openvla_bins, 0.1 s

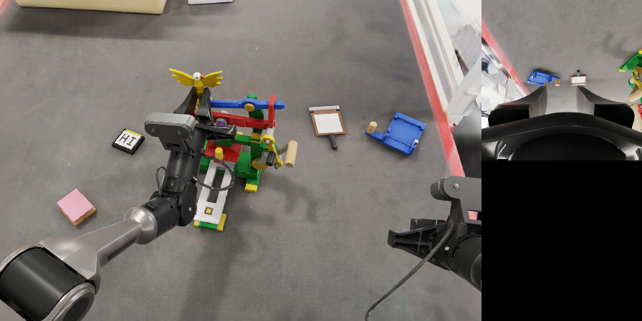R 291 104 610, 2 -6 100, -100 -4 1, 34. L -76 -122 744, 17 -92 35, -97 -10 23, 18. Camera 795, 0 -56 -83

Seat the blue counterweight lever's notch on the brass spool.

128 128 128 128 128 128 101 128 129 130 127 133 124 0
